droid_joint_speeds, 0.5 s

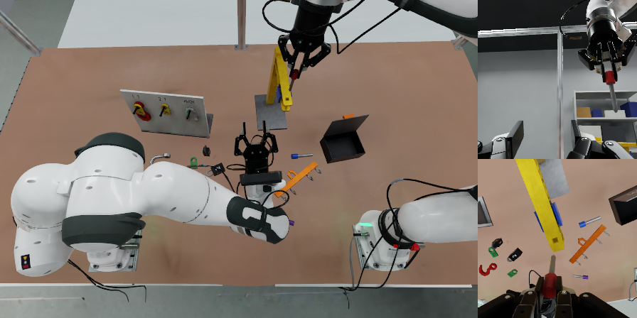R joints 3 6 38 -87 10 84 57, 388 -136 451, -25 9 -96, -26 -96 -2, 18. L joints -78 40 -12 -111 111 54 -144, 293 -24 335, 84 7 54, 8 -100 1, 59. Camera -53 19 935, 36 1 -93, -1 -100 -1

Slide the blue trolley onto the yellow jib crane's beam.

[0.00, 0.03, 0.01, -0.06, -0.05, 0.04, -0.17, 1.00, 0.03, -0.03, 0.02, -0.08, 0.01, 0.02, -0.06, 0.33]
